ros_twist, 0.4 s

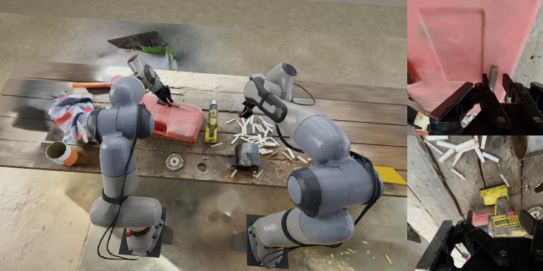R 535 -138 282, 7 33 -94, -97 25 2, 76. L 666 266 107, -10 -45 -89, 98 -19 -1, 30. Camera -96 30 1200, 46 2 -89, 8 -100 2

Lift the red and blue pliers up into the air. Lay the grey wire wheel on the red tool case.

right_twist: {linear: {x: -0.047, y: -0.127, z: -0.057}, angular: {x: -0.02, y: 0.00, z: -0.14}}
right_gripper: {position: 0.076}
left_twist: {linear: {x: -0.010, y: -0.002, z: 0.058}, angular: {x: 0.01, y: -0.01, z: 0.00}}
left_gripper: {position: 0.031}
